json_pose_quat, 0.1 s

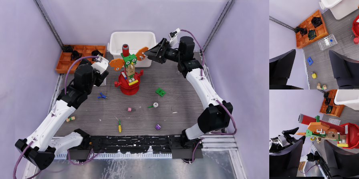R 385 -75 365, 54 82 -16, 31 -37 -88, 55. L 315 230 321, 94 -2 -33, -22 -79 -57, 86. Camera -171 7 968, 49 -1 -87, -1 -100 0
{"right": {"position": [0.385, -0.075, 0.365], "rotation": [0.559, -0.760, 0.039, -0.329], "gripper": 0.055}, "left": {"position": [0.315, 0.230, 0.321], "rotation": [0.179, -0.770, 0.271, -0.549], "gripper": 0.086}}

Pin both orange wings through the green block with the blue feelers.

{"right": {"position": [0.357, -0.041, 0.294], "rotation": [0.498, -0.769, -0.075, -0.393]}, "left": {"position": [0.283, 0.261, 0.279], "rotation": [0.019, -0.870, 0.201, -0.450]}}
